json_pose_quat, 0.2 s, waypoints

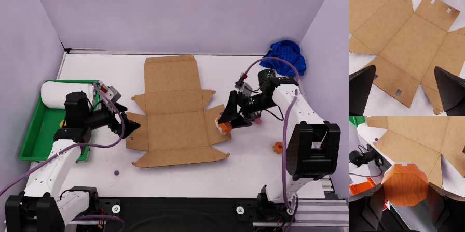R 276 -169 156, 6 77 -64, 9 -64 -76, 62. L 281 170 184, 54 -79 -29, -79 -60 15, 93. Camera -178 9 943, 52 1 -85, 1 -100 0
{"right": {"position": [0.276, -0.169, 0.156], "rotation": [0.423, -0.905, -0.026, -0.046], "gripper": 0.062}, "left": {"position": [0.281, 0.170, 0.184], "rotation": [0.318, 0.737, -0.317, 0.506], "gripper": 0.093}}

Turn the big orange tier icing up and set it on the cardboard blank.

{"right": {"position": [0.284, -0.122, 0.181], "rotation": [0.512, -0.859, -0.018, -0.031], "gripper": 0.022}, "left": {"position": [0.279, 0.150, 0.202], "rotation": [0.365, 0.670, -0.348, 0.544]}}
